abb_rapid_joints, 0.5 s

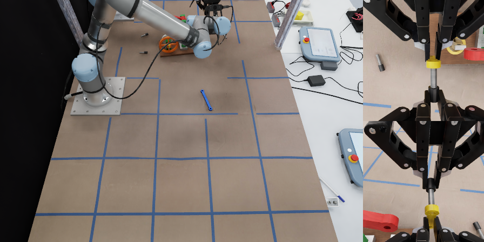R joints 94 -61 98 -120 -35 -99, 583 12 154, -11 81 -57, 99 14 0, 11. L joints -109 -115 -81 -77 96 -297, 576 67 188, -2 12 -99, -99 -14 0, 13. Camera 426 -1138 1018, 0 51 -86, 100 -1 0
T_ROB_R: MoveAbsJ [93.5,-61.5,97.8,-120.4,-34.8,-98.8], vmax, fine, tool0;
T_ROB_R: g_MoveTo 10.8;
T_ROB_L: MoveAbsJ [-109.1,-114.8,-80.9,-77.1,96.4,-297.4], vmax, fine, tool0;
T_ROB_L: g_MoveTo 13.4;

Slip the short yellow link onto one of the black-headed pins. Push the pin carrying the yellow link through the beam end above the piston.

T_ROB_R: MoveAbsJ [94.9,-61.8,97.3,-122.2,-36.6,-96.0], vmax, fine, tool0;
T_ROB_R: g_MoveTo 0.0;
T_ROB_L: MoveAbsJ [-109.1,-114.7,-81.1,-76.9,96.3,-297.3], vmax, fine, tool0;
T_ROB_L: g_MoveTo 0.0;
